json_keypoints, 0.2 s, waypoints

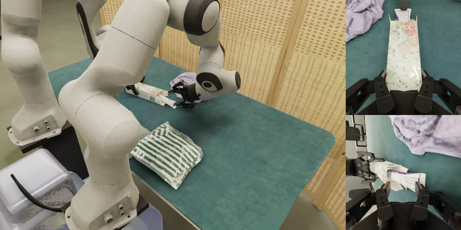R 487 -3 42, -26 81 -53, 16 -51 -85, 50. L 435 184 25, 16 -56 -82, -96 -27 0, 54. Camera -196 -708 721, 54 56 -62, 72 -69 0
{"right": {"points": [518.2, -100.0, 106.5, 481.8, 14.5, 71.9, 492.9, -21.0, 13.0]}, "left": {"points": [415.6, 250.8, 123.0, 399.2, 174.1, 25.1, 470.1, 194.3, 25.1]}}

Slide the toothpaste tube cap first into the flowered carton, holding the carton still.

{"right": {"points": [507.1, -68.3, 102.2, 474.0, 46.9, 66.9, 484.4, 10.8, 8.2]}, "left": {"points": [415.3, 251.0, 123.2, 418.2, 179.7, 25.2, 450.8, 189.1, 25.2]}}
